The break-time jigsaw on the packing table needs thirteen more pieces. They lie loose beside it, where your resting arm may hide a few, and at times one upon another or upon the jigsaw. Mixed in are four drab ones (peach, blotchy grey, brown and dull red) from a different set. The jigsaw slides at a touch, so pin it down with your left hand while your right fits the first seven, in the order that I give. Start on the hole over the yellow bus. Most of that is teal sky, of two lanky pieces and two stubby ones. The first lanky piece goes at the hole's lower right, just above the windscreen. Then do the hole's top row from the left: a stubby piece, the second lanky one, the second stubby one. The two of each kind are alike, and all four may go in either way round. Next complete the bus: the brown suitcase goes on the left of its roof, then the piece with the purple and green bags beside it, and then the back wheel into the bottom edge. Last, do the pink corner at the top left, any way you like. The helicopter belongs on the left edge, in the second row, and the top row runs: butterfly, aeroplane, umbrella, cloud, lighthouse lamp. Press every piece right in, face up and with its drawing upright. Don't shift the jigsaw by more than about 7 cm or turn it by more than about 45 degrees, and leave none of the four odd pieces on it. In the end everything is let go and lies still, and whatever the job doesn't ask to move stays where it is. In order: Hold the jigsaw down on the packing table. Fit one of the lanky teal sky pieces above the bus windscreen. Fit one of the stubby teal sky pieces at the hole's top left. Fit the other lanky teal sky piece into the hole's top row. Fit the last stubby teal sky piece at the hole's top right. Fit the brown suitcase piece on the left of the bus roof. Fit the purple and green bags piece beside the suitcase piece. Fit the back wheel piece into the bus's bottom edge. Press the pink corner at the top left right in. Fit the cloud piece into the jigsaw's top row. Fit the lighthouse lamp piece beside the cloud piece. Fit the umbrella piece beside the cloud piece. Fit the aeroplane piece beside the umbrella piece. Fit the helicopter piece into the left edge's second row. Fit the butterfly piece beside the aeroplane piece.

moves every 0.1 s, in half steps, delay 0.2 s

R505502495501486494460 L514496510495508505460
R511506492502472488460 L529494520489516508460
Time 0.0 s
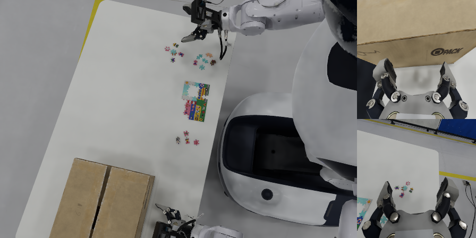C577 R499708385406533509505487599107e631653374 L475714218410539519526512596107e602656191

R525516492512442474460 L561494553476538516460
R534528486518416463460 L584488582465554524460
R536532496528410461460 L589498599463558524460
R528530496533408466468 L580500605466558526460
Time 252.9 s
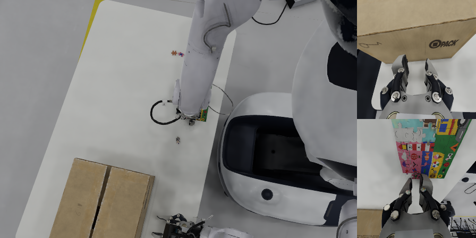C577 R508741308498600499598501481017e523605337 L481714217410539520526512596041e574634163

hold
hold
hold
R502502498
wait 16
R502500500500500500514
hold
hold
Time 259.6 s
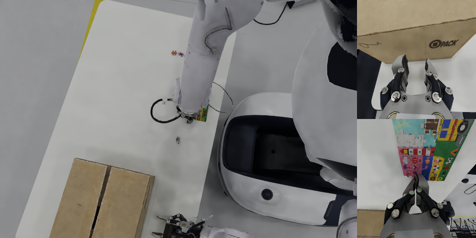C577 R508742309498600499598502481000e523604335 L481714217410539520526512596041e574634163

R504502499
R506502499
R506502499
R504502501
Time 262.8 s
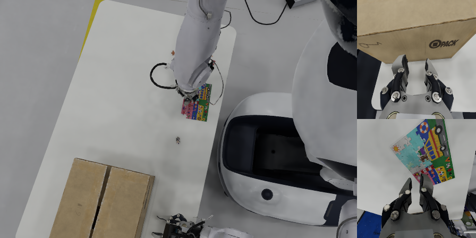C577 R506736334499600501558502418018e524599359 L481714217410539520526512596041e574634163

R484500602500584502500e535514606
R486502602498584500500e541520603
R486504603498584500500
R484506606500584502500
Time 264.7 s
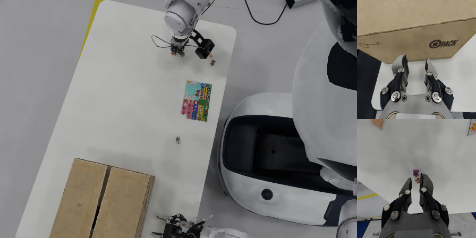C577 R501740376501600502447502415018e538607390 L481714217410539520526512596041e574634163

R502510498
R504508497
R502506498500500500490
R500502498500500502490
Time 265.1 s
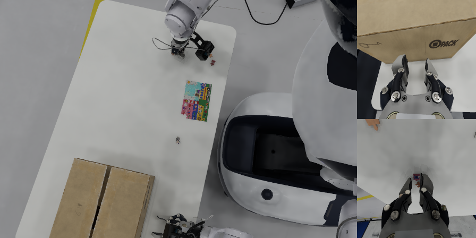C577 R501742375501600502447502415017e537609389 L481714217410539520526512596041e574634163

R502502500500498500494
hold
hold
hold
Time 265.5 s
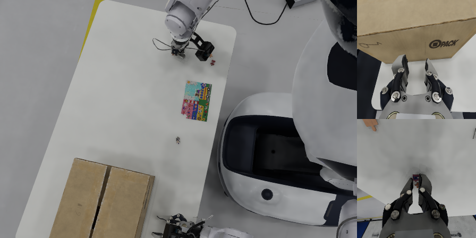C577 R501742375501600501447501415012e537609389 L481714217410539520526512596041e574634163

R500500500
R498498500
R500490500
R500482500
R496476501
R494476503
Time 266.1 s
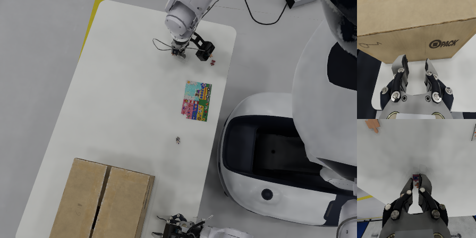C577 R502740374501600501448502415012e537608390 L481714217410539520526512596041e574634163

R494484503
R496492503
R498496502
R498498502
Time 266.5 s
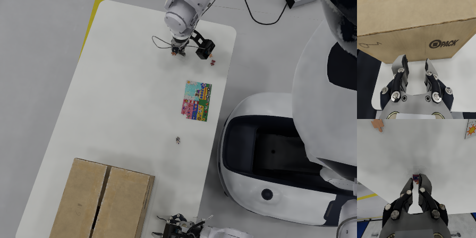C577 R501738375501600501448502415012e538606390 L481714217410539520526512596041e574634163

R496498503
R496498503
R498498502
hold
hold
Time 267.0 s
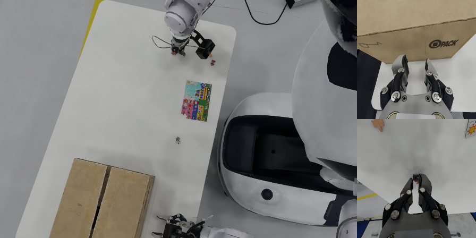C577 R501738375501600502448502415012e538606391 L481714217410539520526512596041e574634163

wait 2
R500498490500514500500
R501494480500526500500
R502494451498552502500
R507496430500576502500
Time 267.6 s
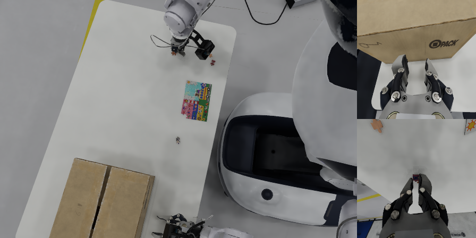C577 R501737373501600503434502425012e539608392 L481714217410539520526512596041e574634163

R511498415498584498500
R511500415496584499500
R509502420496584501500
R512504421498582498500
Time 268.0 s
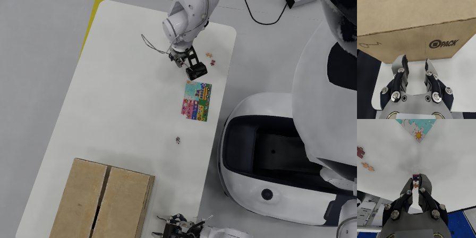C577 R501736357501600502402501478012e540614392 L481714217410539520526512596041e574634163

R513504419498582498500
R511504417498582498500e507556479
R513506417498582498500e510562476
R515508415498584498500
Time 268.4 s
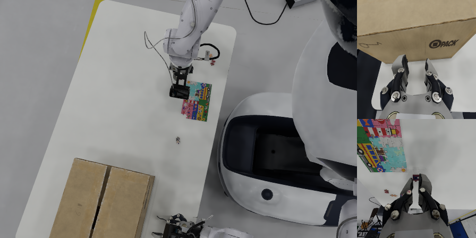C577 R502736343501600501409500541012e541623388 L481714217410539520526512596041e574634163

R515508415497582496500
R513508415496582499500
R513510417498582498500
R515512417497584496500
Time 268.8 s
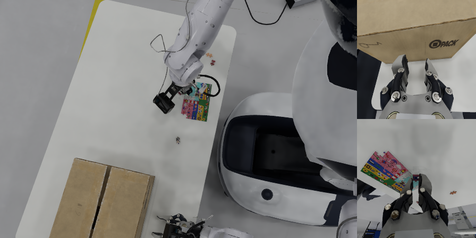C577 R503737327500600500452500588012e543634381 L481714217410539520526512596041e574634163

R511514419496580499500e527570451
R512516423496574499500e536572448
R517518443495552497500
R516514459495532497500
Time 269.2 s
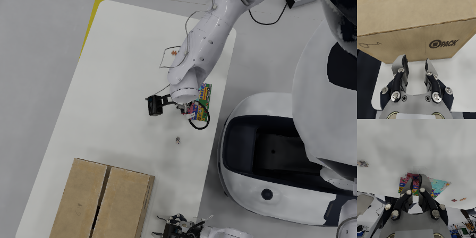C577 R504739313500600500506500600012e546644373 L481714217410539520526512596041e574634163

R507510483498516498500
R508510489
R505506495
R501502496
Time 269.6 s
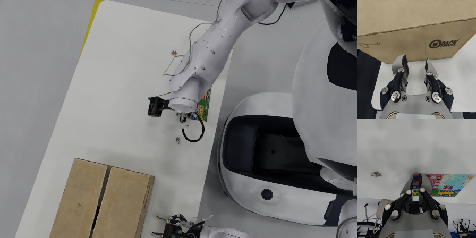C577 R505741310500600498516501599012e549649369 L481714217410539520526512596041e574634163

R501500496
R501500496
R501500496
R501500496
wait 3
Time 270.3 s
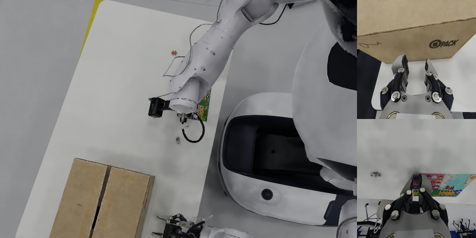C577 R505741310501600498516502599012e549650369 L481714217410539520526512596041e574634163

hold
R500502500
R500504500
hold
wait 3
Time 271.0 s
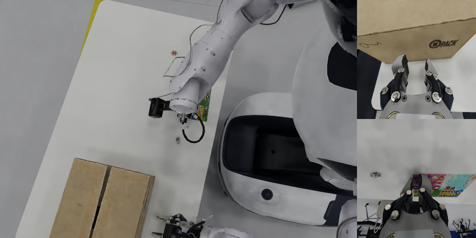C577 R505741310501600498516502599012e549650369 L481714217410539520526512596041e574634163

R500500500500500500504
hold
hold
hold
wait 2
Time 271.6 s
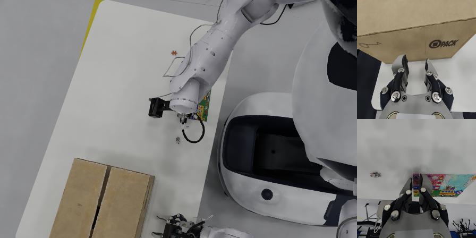C577 R506741309501600498516502599015e549650369 L481714217410539520526512596041e574634163

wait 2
R500496500
R500492500
R494494501500500500484
R488500504500500500484
R492504503502500500493
R496504501
R500504500
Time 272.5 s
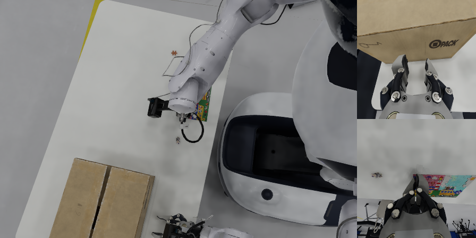C577 R504741310500600498516502599000e549650368 L481714217410539520526512596041e574634163

R500506502
R503506504
R507506505
R507504503e512510500
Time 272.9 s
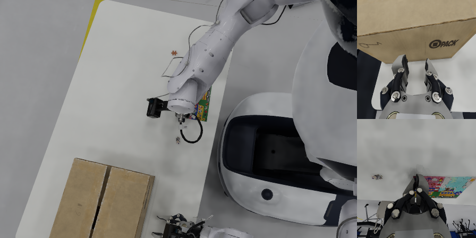C577 R504742310500600498516501599000e550650368 L481714217410539520526512596041e574634163

R503504504e512510500
R504504501
R504502501
R504502501
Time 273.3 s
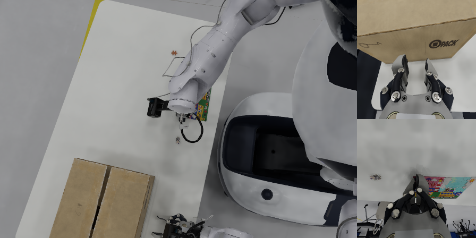C577 R504742310500600499516501599000e551651368 L481714217410539520526512596041e574634163

R504502501
R504502501
R504502501
R504502499
R504502499
R504502501
R504502501
R504502499
R500498500
R498496498
R496490499
R496484499
R496472501500500502530
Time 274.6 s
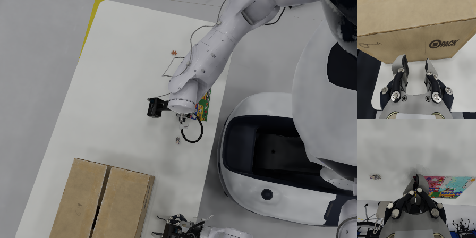C577 R505741310501600499516501599000e551651368 L481714217410539520526512596041e574634163

R497464505500500502530
R498476500498502502522
R500492498498502500506
hold
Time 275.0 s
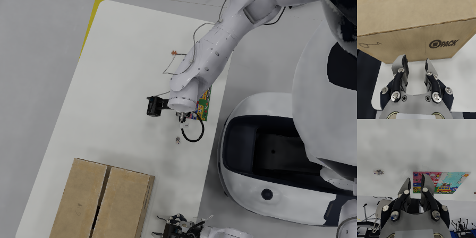C577 R505737310500600499516501599029e552652368 L481714217410539520526512596041e574634163

R494498501
R494498501
R494496501
R496496501
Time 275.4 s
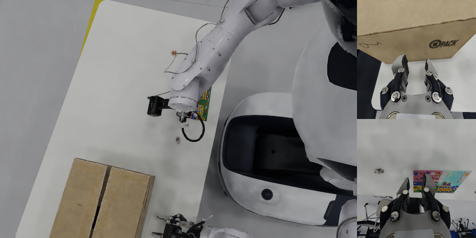C577 R505737310500600499516501599029e553653368 L481714217410539520526512596041e574634163

R496498501
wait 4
R506492513500498500515
R510484527500498500515
R527472565500494500510
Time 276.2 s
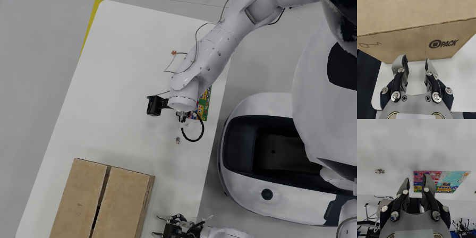C577 R505735312500600498515502599038e555651373 L481714217410539520526512596041e574634163

R539464593500490500500
R544464612502490500500
R546464610502490500500
R546464610502490500500
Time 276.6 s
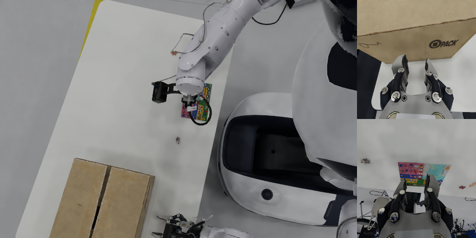C577 R512728329500600498508502600043e562646388 L481714217410539520526512596041e574634163

R550466610500490498500e571456580
R550468610500490498500e576452573
R550470611502492498500
R550472611502492500500
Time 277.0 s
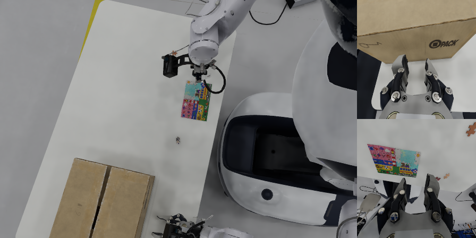C577 R521721351501600498500502600043e575635404 L481714217410539520526512596041e574634163

R548472612502492500500
R544478598502494498500
R536484583502494500500
R527492556
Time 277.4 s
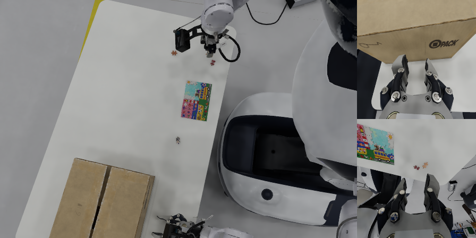C577 R528716369501600498494502600043e586625412 L481714217410539520526512596041e574634163

R520496537
R510498515
R505500505
hold
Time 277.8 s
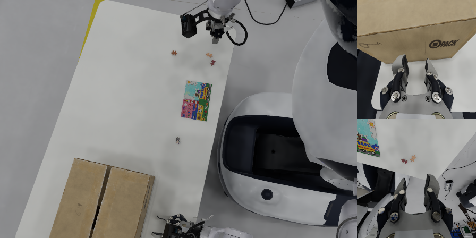C577 R532714378501600498493502600043e591618416 L481714217410539520526512596041e574634163

hold
hold
hold
hold
